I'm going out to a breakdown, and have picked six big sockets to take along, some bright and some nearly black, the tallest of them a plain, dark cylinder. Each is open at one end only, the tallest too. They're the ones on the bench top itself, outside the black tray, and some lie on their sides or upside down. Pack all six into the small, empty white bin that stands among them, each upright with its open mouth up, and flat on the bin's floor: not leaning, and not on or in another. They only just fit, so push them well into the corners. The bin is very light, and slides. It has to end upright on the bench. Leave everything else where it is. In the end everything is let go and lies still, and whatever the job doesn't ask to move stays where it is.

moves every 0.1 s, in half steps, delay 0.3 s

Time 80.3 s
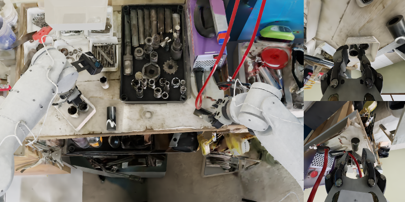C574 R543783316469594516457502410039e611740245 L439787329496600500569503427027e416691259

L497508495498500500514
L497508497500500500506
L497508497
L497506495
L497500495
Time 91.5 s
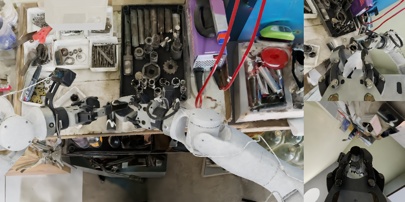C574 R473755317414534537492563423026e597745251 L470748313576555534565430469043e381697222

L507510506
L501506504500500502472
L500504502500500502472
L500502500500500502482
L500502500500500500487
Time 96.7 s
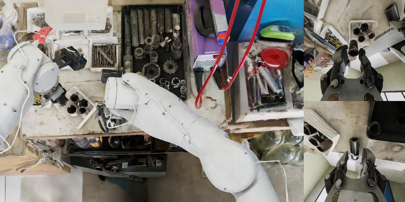C574 R467792313477597499597523502041e543708267 L432772325497600500574502433029e407684253

R498502500500500500474 L499542496
R498500500500500502483 L499532496
R498500500498500502489 L499526496
R498500500498500500489 L498516498
R498500500500500500489 L498510498
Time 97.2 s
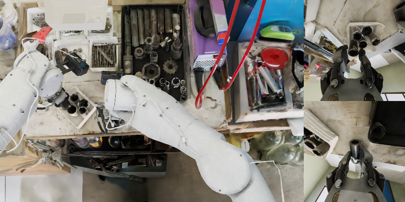C574 R467795313477597499597523502027e541710266 L431782325497600500574502433029e408687254

R498494498 L498506498
R498486498 L498504498
R502472498506494501490 L498504498500500502514
R506460501512490501490 L498506498500500502507
R514460501522480501490 L500504498
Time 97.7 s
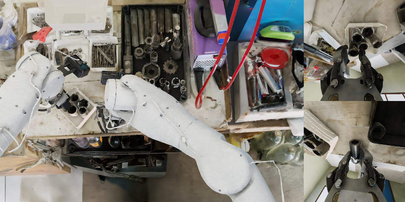C574 R467794313477597498597523502027e543709267 L432784325497600500574502433029e409688255

R519464498531472500490 L500504498
R524468495535468501490 L500496498
R524468495538466502490 L500490498
R526470493538466502490 L505474497499502496500
R528472492539466500490 L510460500499502494500
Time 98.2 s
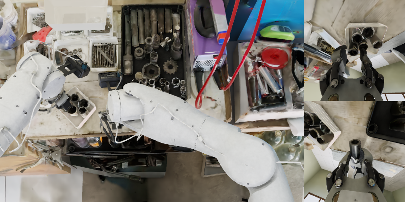C574 R471787313476596513595521521027e554701270 L431785325496600500574502433036e409688255

R530474494539466500490 L535452497499504484500
R528476494539466500490 L559450490498506473500
R530476494539466498490 L580452482496508462509
R530476494539466498490 L594456479495510456509
R529476496539466500490 L601458477494510454506
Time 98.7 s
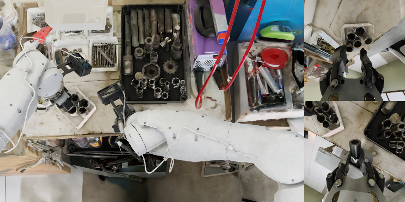C574 R477780313467586538583508555027e570693271 L437778323505600497572494431036e407686253

R531476497539468500490 L602462475492510453500
R531480497535470497490 L601462477494510454500
R528482496533472497490 L599464478494510454500
R520486500523482499490 L584472479494510462500e499536506
R514492501513490499490 L569484484496506471500e503538507
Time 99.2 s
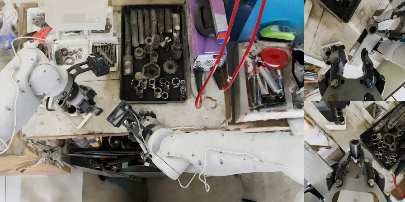C574 R483774311452569554563484576027e581686269 L463766316544589489557463426044e405688252

R505494503508494500490 L547492490496504481500
R503496505 L524500493498502491500
R501498504 L509500498
R501498506
R501498504
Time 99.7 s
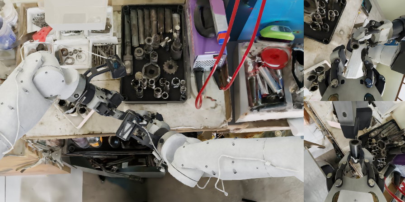C574 R486771310445560557552472580027e585683267 L481761312565574482540447425044e405694253

R501498504
R501498504
R499498504
hold
hold
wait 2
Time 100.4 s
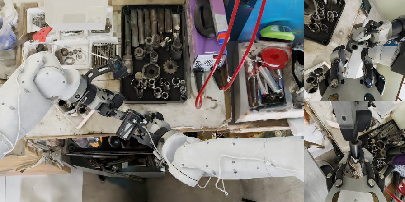C574 R486771311445560558552471580027e585683267 L482761312565574482540447425044e405694253

L504504501
L508506500
L515514497
L522522494
L523526491
L521524490
L513518495
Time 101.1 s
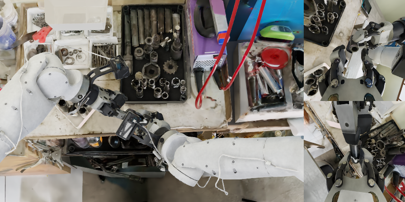C574 R486771311445560558552471580027e585683267 L484762312565574483540447425044e406695254

L507512495
L503506497500500500471
L502504498500500500471
L500504498500500500482e498512500
L498504500500500502485e498512500
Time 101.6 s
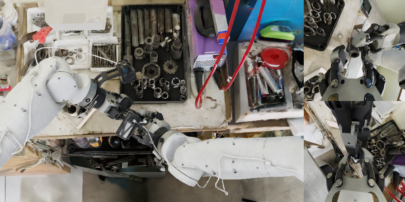C574 R486771311445560558552471580027e585683267 L487766311565574483540447425039e407696255

R500500498500500500517 L498504498498500500485
R500500498500500500517 L498504498498500500485
R502500498500500500512
L502496500
R505498495 L498492502
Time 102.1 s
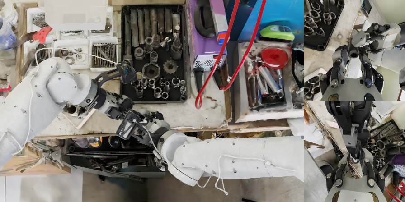C574 R486771311445560558552471580035e585683267 L487767311565574483540447425032e407698255

R510494492 L493490503
R515484489 L476484505501498506490
R519476486 L463478508501494513490
R511472498 L445480509503488523490
R499472512 L432488504503484533490
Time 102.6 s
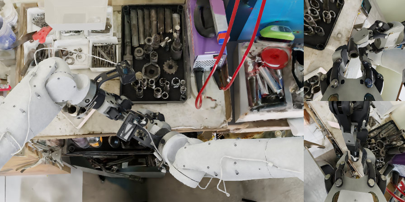C574 R487769310444560558552471580042e586682266 L486766310565574482541447426032e406697254

R489478520502500502519 L424492502502480539490
R487486524502500502519 L422492502503480542490
R491496512500500500512 L420494503503480542490
R497500503 L421492504503480542490e491474486
L422494502503480544490
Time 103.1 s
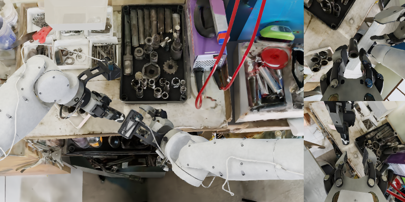C574 R488763311444559558552471580053e589678264 L469764312544589491563462433032e402689250

L426494500503480542490
L436498501503484535490
L449500501502486529490
L467504501500492518490
L484504501500498508490e512478503
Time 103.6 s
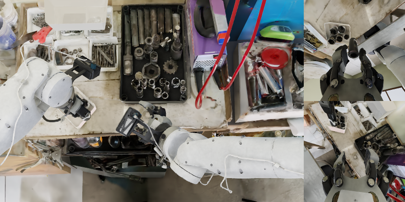C574 R487763312444559558552471580060e588678264 L448764313508600498584492447032e400682247

L494502501e508480500
L494498501
hold
hold
hold
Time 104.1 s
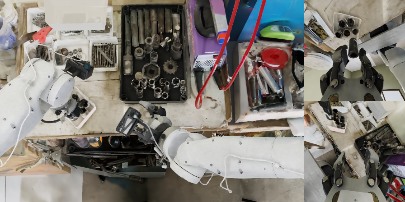C574 R487763312444560558552471580060e588678264 L442765313497600499587502451032e402679247

hold
L500504500498500498490
L502508502495498497490
L502524502495498497490
L502536500
L500546498e508508510
L498550498e510508510
L497548497
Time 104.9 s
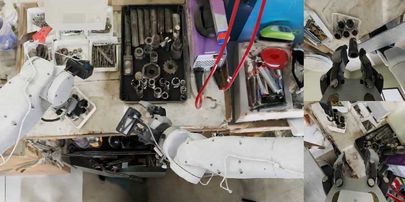C574 R487763312444560558552471580060e588678264 L442769314499600497587499451032e403680249

L498544498
L498536498
L498528498
L498518500
L500512500
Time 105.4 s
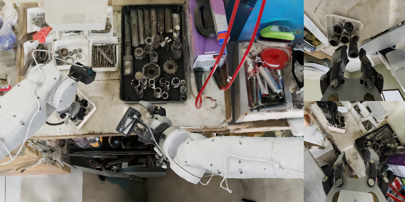C574 R487763312444560558552471580060e588678264 L442779313499600497587499451032e405683251

L500506500
hold
hold
hold
L498502500498500498514
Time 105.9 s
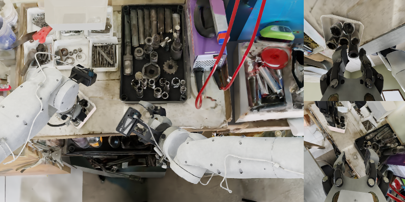C574 R487763312444560558552471580060e588678264 L442782313499600496587499451032e405684251

L498502500
hold
L500502498500500500493
L500494498500500500491
L500488498500500500494
L498468502
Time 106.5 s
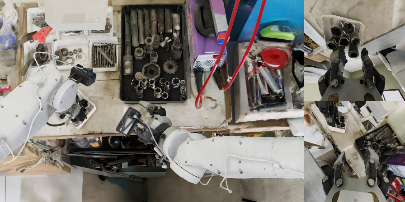C574 R487763312444560558552471580060e588678264 L442782313500600496587498451042e405684251

L496456501
L472448504504500501500
L451448502
L418452501507500504524
L400458501509502504524
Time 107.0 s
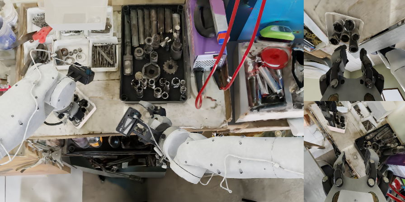C574 R487763312444560558552471580060e588678264 L440776313499600496587499451036e403682249

L398464498507500504516
L408466501507500504500
L434476500506500501500
L457484501
L480492500e499488494
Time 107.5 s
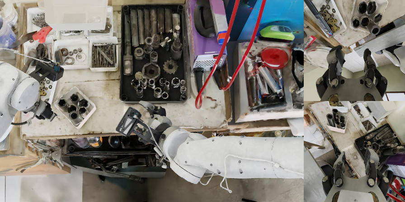C574 R487763312444560558552471580060e588678264 L419765313496600502587504450059e395679240

L492496500e502488498
hold
hold
hold
hold
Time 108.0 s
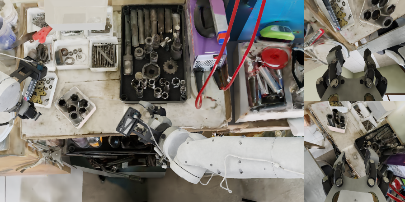C574 R487763312444560558552471580060e588678264 L412763313496600504587505451060e392677236

hold
hold
hold
hold
hold
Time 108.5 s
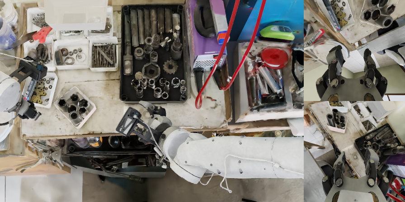C574 R487763312444560558552471580060e588678264 L412762313496600504587505451060e392677236

hold
hold
hold
hold
hold
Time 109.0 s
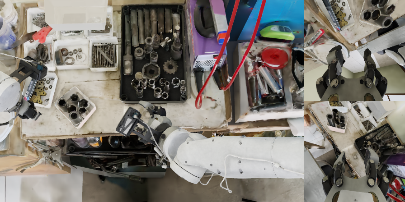C574 R487763312444560558552471580060e588678264 L412762313496600504587505450060e392677236

done
